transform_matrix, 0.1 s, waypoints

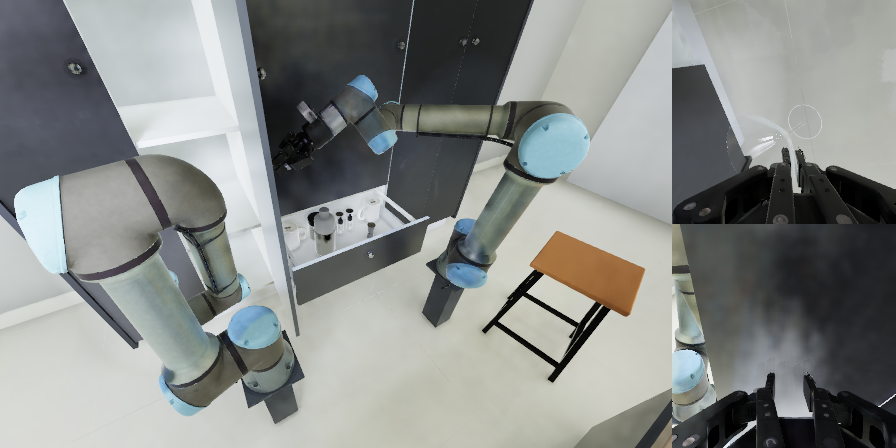R 271 195 480, 11 82 -56, 98 -1 18, 35. L 252 653 -11, 20 30 -93, -96 25 -13, 8. Camera -400 377 821, 68 -37 -63, -48 -88 0
right matrix: -0.146 0.983 0.113 0.271 0.568 -0.010 0.823 0.195 0.810 0.184 -0.556 0.480; gripper: 0.035
left matrix: -0.191 -0.961 0.199 0.252 -0.922 0.245 0.299 0.653 -0.336 -0.126 -0.933 -0.011; gripper: 0.008

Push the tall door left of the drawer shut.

right matrix: -0.144 0.984 0.102 0.269 0.553 -0.006 0.833 0.199 0.820 0.177 -0.544 0.484; gripper: 0.036
left matrix: -0.189 -0.961 0.201 0.252 -0.920 0.245 0.305 0.653 -0.342 -0.127 -0.931 -0.011; gripper: 0.000
